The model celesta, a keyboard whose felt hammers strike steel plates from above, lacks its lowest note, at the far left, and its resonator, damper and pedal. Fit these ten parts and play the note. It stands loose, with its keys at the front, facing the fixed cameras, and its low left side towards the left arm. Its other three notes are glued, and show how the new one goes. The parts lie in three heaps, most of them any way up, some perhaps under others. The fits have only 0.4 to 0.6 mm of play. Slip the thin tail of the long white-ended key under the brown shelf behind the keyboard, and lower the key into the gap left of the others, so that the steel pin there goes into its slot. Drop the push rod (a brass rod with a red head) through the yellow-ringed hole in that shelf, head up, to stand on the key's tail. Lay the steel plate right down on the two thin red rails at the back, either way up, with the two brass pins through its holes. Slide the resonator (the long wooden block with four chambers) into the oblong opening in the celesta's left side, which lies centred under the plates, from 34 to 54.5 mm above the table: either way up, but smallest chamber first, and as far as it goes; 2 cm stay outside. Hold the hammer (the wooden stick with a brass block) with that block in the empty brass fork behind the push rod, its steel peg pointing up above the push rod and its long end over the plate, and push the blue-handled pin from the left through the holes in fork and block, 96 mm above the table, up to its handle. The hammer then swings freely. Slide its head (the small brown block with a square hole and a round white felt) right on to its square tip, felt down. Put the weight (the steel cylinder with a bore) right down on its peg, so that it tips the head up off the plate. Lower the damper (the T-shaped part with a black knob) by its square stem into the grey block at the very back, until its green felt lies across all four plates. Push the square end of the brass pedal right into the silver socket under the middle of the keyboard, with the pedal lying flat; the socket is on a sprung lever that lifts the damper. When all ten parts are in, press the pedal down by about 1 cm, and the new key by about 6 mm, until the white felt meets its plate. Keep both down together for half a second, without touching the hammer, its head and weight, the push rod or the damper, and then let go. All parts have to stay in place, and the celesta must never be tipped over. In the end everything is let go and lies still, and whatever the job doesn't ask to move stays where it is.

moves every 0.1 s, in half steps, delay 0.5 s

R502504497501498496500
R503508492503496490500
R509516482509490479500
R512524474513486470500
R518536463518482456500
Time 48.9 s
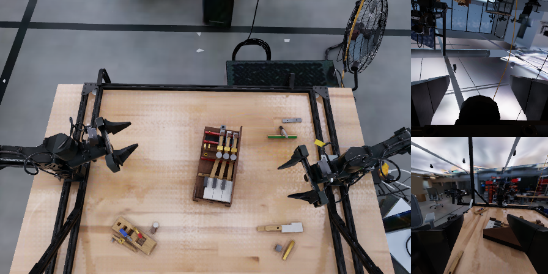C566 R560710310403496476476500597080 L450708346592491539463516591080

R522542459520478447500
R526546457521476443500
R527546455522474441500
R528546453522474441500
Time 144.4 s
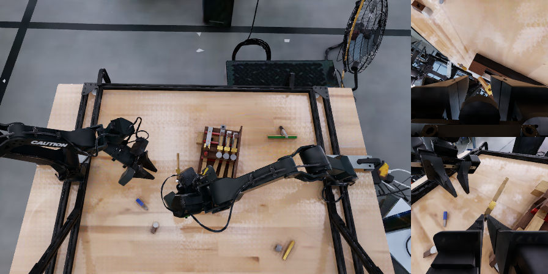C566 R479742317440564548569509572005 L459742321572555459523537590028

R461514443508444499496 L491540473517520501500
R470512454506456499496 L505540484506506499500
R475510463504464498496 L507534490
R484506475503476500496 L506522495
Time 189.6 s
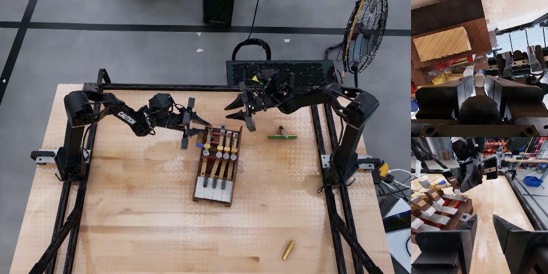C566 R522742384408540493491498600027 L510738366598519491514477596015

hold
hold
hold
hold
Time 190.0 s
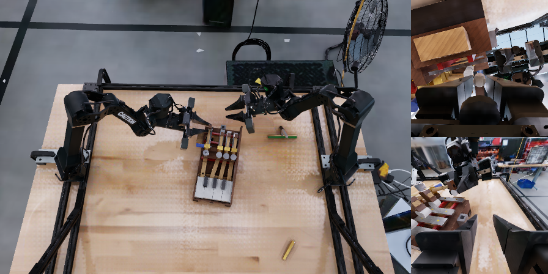C566 R522743384406534497497500600027 L510738366598519491514477596015

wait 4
L499498494
L498498493500500497490
L499500494
L500502497
L501500496
L499500494
L498502493
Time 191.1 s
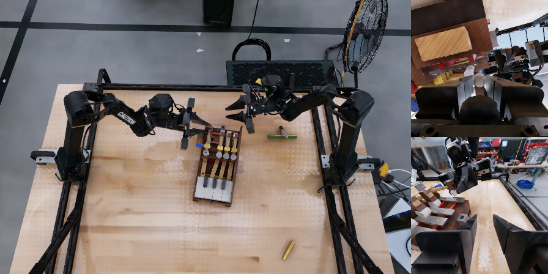C566 R522743384406534497497500600027 L509738365598518491513477596015

L498502496
L499502494
hold
hold
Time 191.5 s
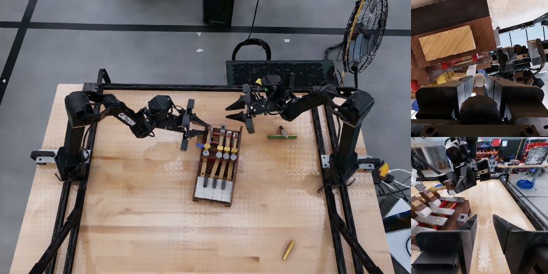C566 R522743384406534497497501600027 L509738364598518491513477596015

hold
hold
hold
L500500497
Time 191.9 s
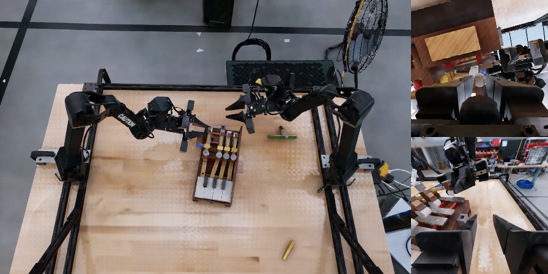C566 R522743384406534497497501600027 L509739363598518491513477596015

L499500492
L499502494
L499500494
L499502492
L498502493
L499502494
L498502493
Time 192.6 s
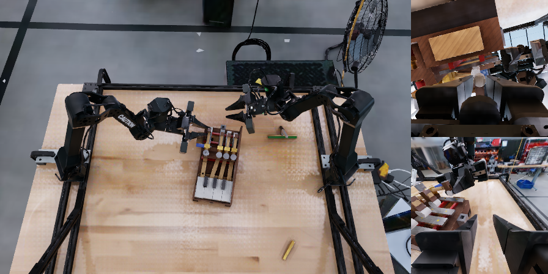C566 R522743384406534497497500600027 L509739362598518490514477596015

L498502493
hold
hold
L500502500
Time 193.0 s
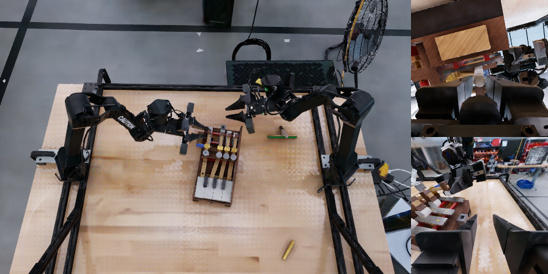C566 R522743384406534497497500600027 L509739361598518491513477596015

L500500503
L502500504
hold
hold
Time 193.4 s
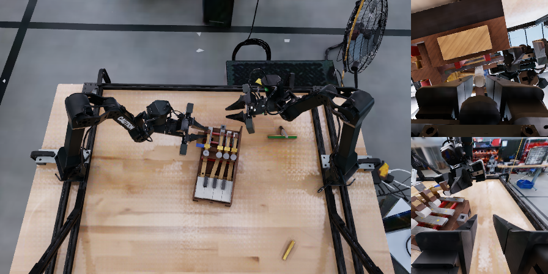C566 R522743384406534497497500600027 L509739361598518491513477596015

hold
hold
L500500500500500500514
L500500500500500500508
L500500500500500500506
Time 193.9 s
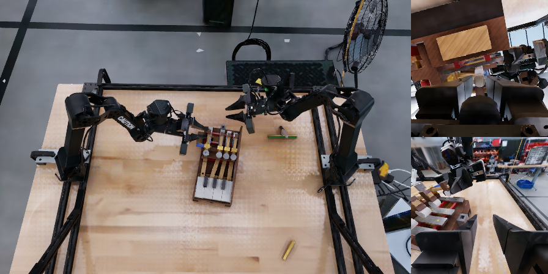C566 R522743384406534497497501600027 L509739361598518491513477596015

hold
hold
hold
hold
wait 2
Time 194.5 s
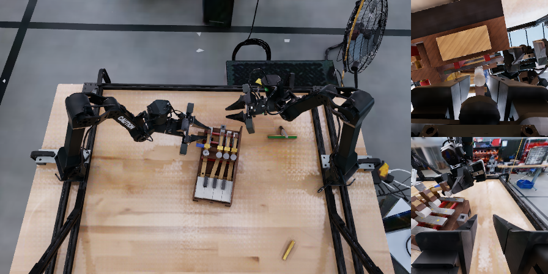C566 R522743384406534497497501600027 L509739361598518491513477596023

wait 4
R506498499497506498500 L494500501
R512500497494510495500 L492498501
R529498492488522489500 L479498501
R541496486485532483500 L470494503
R557492481479546479500 L447490497499500504500
R570490478475554473500 L427482490501502506500
R577490475472558471500 L407476477502504511500
R577490475472558471500 L399468471503504512500
R574490476472556474500 L398472462505504514500
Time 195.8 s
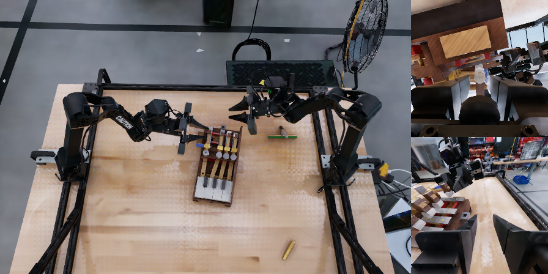C566 R528742383409541507511507599027 L505739361598518491513477597023

R573490477474554475500 L402474460505504514500
R570488478477552475500 L410478459503504512500
R571490476475552473500 L416482459503504512500
R574490476475554473500 L425486460504502511500
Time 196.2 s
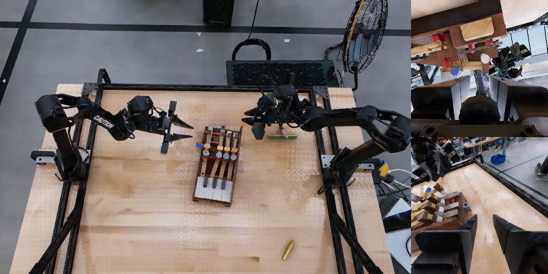C566 R542740378426561530549517585027 L488733358596524489516478596023

R575488474475556473500 L432486463503502510500
R576488473473558472500 L443490469502502507500
R576486473473558472500 L451490475502502507500
R564498478477548477500 L463492479504502505500
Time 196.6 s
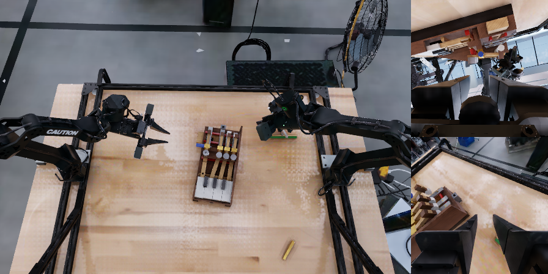C566 R554738374449576540576518562027 L472728350594531487521476595023

R549508485483538482500 L469492484
R526528495490520490500 L480496490500500503500
R509540504495506496500 L488498493
R502536507 L495498496
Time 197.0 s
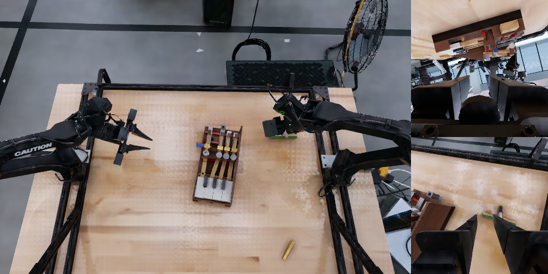C566 R571735368486591538598507520027 L458725343592537486524475594023

R500522503
R500510500
hold
hold
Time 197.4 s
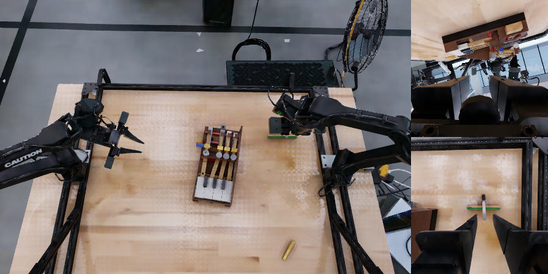C566 R578739367499595532600500503027 L454724340591540486525476594023

hold
hold
R499506502
R500510503502502501500
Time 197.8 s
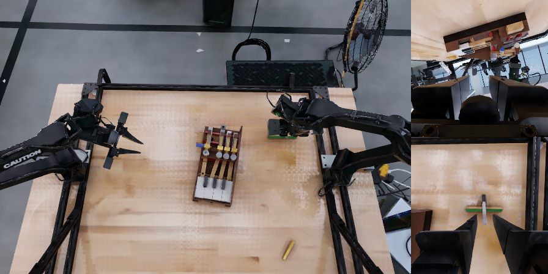C566 R578742367499595531600500504027 L453724340591540486525476594023

R499524504
R498534506503502500500
R498534506
R501530506
R499522504
R502518504
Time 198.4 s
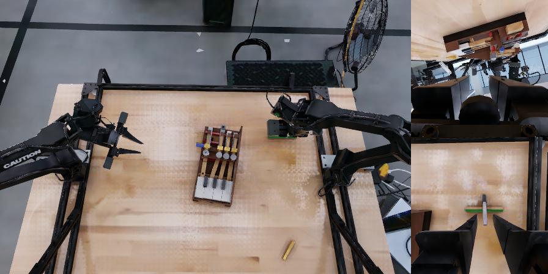C566 R577744367499595532600500503027 L453724340591540486525476594023

R500510503
R502506501
hold
hold
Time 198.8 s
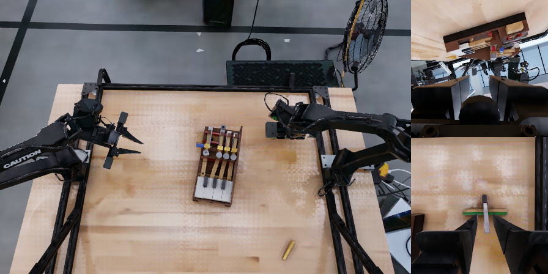C566 R577750368499594533600500502027 L453724340591540486525476594023

hold
hold
R501502498498502499473
R500500500500502500473
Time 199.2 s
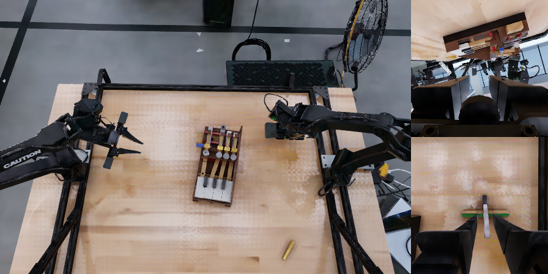C566 R577751369499594533600500502027 L453724340591540486525476594023

R497500500500500500485
R500500500500500500493
R500500500500500500493
R500498500500502500493
hold
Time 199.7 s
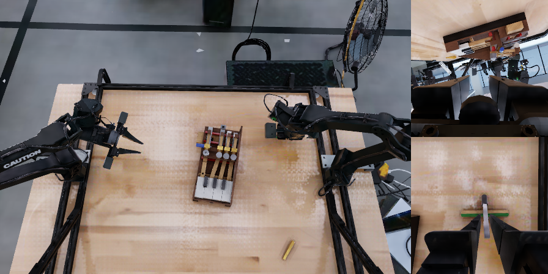C566 R577752369500595532600499502008 L453724340591540486525476594023

hold
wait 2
R502494501 L505500494501502498504
R502490501 L510498487500504497500
R501474498500498500493 L522494474500506493500
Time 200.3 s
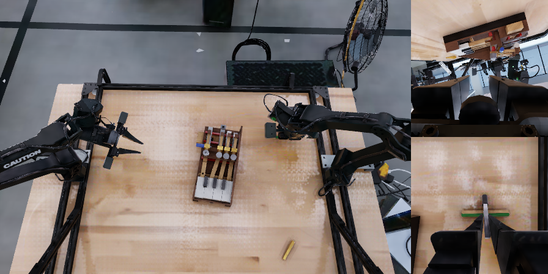C566 R577752369500595532600500501008 L453724340591540486525476594023

R498462496 L533492463498508489500
R480456470505488514493 L547488448499510484500
R464458442509480524493 L554486438499512482500
R449462416513474532493 L557486432497514480500
R440464401515470537493 L557486435497514480500
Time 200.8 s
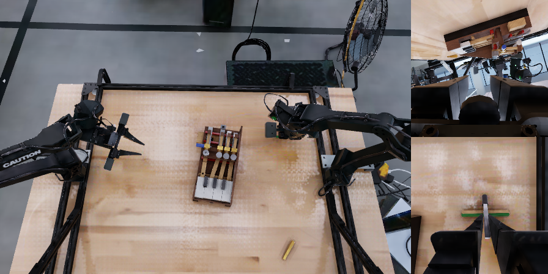C566 R577749369500595533600500501008 L456723337591537483528474593026

R436466396518468539493 L555484434499514482500
R436466396517468541493 L557484432499514482500
R436466396517468541493 L563484427499516479500
R436466396517468541493 L568482424498516476500
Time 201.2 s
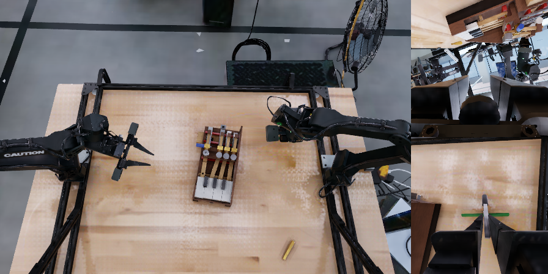C566 R571741359483591537598513514008 L466720326594526476532470590026

R434464395520468540493 L572480419498518476500
R436466393520468540493 L571482416498518476500
R440466401517470538493 L565482424499516479500
R443470409515472534493 L557484432499514482500
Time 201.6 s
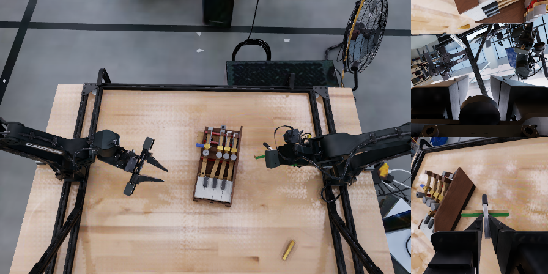C566 R558734338450577539585536538008 L478719312593514465537467587026

R446474419516474532493 L549490452498508489500
R447476424514476531493 L544494466499504494500
R447480432514478528493 L531496479
R446482436512478527493 L521496489
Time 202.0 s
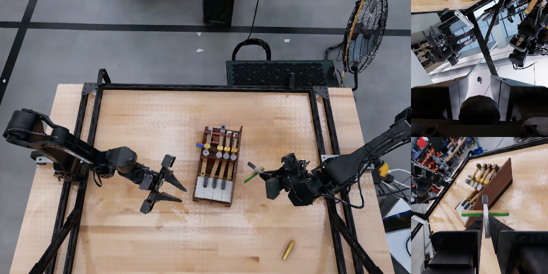C566 R545727317423554533562550561008 L492715295589499454542461582026

R446482442512478524493 L509500494
R447484447512480524493
R448486450510482523493
R451486452509482522493
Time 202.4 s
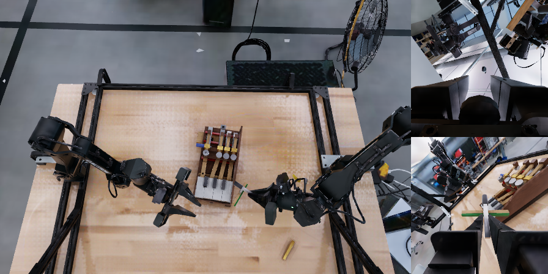C566 R535723303410536524541554573008 L500714288587494450543460580026

R459486458509484517493
R464490465508486516493
R474494475504490511493
R483496482504494508493
